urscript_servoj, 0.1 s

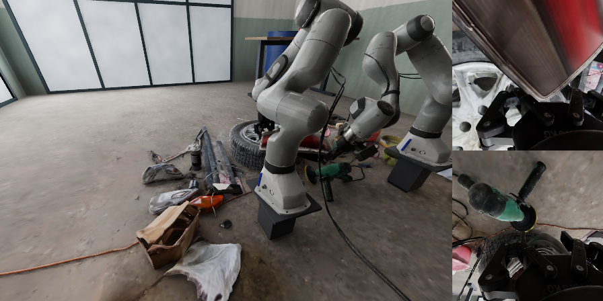R joints 32 44 57 -127 -84 124 135, 73 88 219, 39 9 -92, -23 97 0, 72. L joints -78 29 53 -137 -45 133 2, 391 266 226, -24 -4 -97, -20 98 1, 73. Camera -492 829 740, 81 -28 -51, -33 -94 0
servoj([0.5564, 0.7626, 0.9941, -2.2233, -1.4594, 2.1572, 2.3614]) # right
rq_move(47) # right
servoj([-1.3620, 0.5114, 0.9327, -2.3929, -0.7859, 2.3143, 0.0283]) # left
rq_move(43) # left

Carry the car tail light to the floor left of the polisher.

servoj([0.6426, 0.7996, 0.9871, -2.1635, -1.4372, 2.0942, 2.4141]) # right
servoj([-1.4399, 0.4471, 0.9450, -2.4787, -0.7751, 2.3605, 0.0192]) # left
rq_move(45) # left
